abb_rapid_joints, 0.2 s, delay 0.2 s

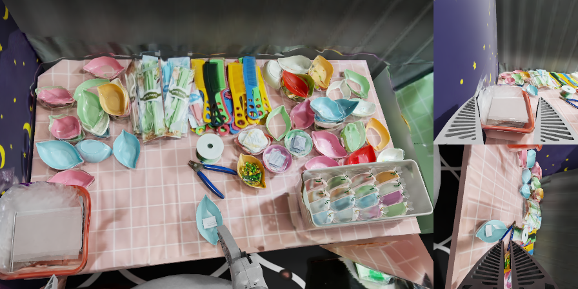R joints -49 -59 -71 -147 -72 -69 36, 418 -115 108, 79 14 -59, 58 11 81, 11. L joints 123 -18 -9 -167 4 25 -21, 348 270 252, 92 0 -38, 0 -100 1, 119. Camera 314 -5 941, 36 -14 -92, -12 -99 10
T_ROB_R: MoveAbsJ [-48.7,-58.9,-70.5,-146.9,-71.8,-68.7,35.6], vmax, fine, tool0;
T_ROB_R: g_MoveTo 10.9;
T_ROB_L: MoveAbsJ [122.6,-17.8,-9.0,-167.4,4.0,25.4,-20.6], vmax, fine, tool0;
T_ROB_L: g_MoveTo 119.0;

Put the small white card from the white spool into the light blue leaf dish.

T_ROB_R: MoveAbsJ [-50.3,-58.7,-69.4,-147.4,-74.5,-68.9,37.6], vmax, fine, tool0;
T_ROB_R: g_MoveTo 12.3;
